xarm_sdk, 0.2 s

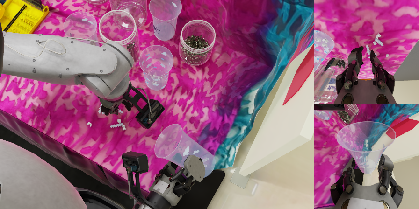R 300 -175 115, 99 -11 -12, 3 -61 79, 70. L 350 53 36, 0 0 -100, -99 15 0, 18. Camera 136 -182 946, 28 15 -95, 48 -88 0
right.set_servo_cartesian([299.9, -175.5, 115.2, 98.9, -37.0, 78.0])
right.set_gripper_position(491)
left.set_servo_cartesian([350.1, 53.0, 36.4, -179.7, -0.2, -98.5])
left.set_gripper_position(129)

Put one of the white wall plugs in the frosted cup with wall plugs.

right.set_servo_cartesian([299.9, -175.5, 115.0, 98.9, -37.1, 78.0])
right.set_gripper_position(204)
left.set_servo_cartesian([347.8, 53.8, 19.1, -180.1, -0.3, -98.7])
left.set_gripper_position(121)
